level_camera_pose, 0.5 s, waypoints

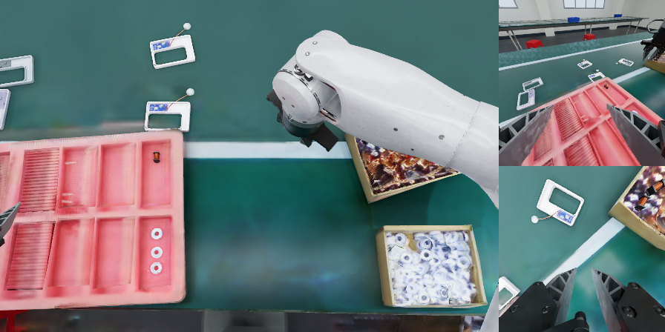R 90 736 295, 2 100 4, 73 1 -69, 23. L -399 635 148, 36 56 75, 90 -1 -43, 83. Camera 831, 0 95 30, 100 0 0
R522684324502600504573501431023 L400659287536556575590499457083

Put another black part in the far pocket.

R560685327501600500542500409024
